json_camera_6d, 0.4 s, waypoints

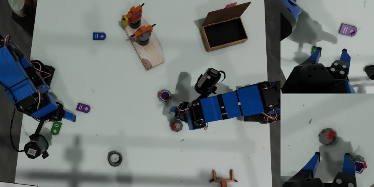R 122 63 672, 0 17 99, -90 -43 7, 46. L -227 69 672, 9 32 94, 100 0 -9, 46. Camera 722, 0 -16 -99
{"right": {"position": [0.122, 0.063, 0.672], "rotation": [-0.432, 0.889, -0.156, -0.902, -0.426, 0.069], "gripper": 0.046}, "left": {"position": [-0.227, 0.069, 0.672], "rotation": [0.026, -0.947, 0.319, 0.996, -0.004, -0.092], "gripper": 0.046}}

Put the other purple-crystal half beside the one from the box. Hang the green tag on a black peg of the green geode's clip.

{"right": {"position": [0.122, 0.063, 0.672], "rotation": [-0.433, 0.888, -0.154, -0.901, -0.427, 0.071], "gripper": 0.046}, "left": {"position": [-0.233, 0.067, 0.671], "rotation": [0.078, -0.953, 0.292, 0.995, 0.055, -0.088], "gripper": 0.046}}
